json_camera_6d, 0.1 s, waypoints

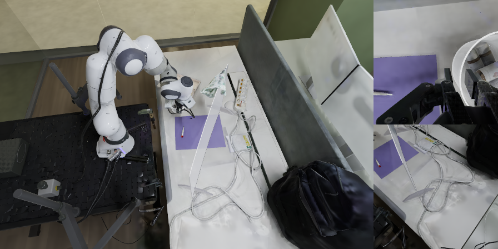R -61 -104 1373, -18 36 92, 1 -93 36, 24. Camera 1185, 0 -53 -85
{"arm": {"position": [-0.061, -0.104, 1.373], "rotation": [-0.983, -0.072, -0.166, 0.006, -0.931, 0.365], "gripper": 0.024}}

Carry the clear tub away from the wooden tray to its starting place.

{"arm": {"position": [-0.061, -0.104, 1.373], "rotation": [-0.984, -0.068, -0.162, 0.004, -0.932, 0.363], "gripper": 0.000}}
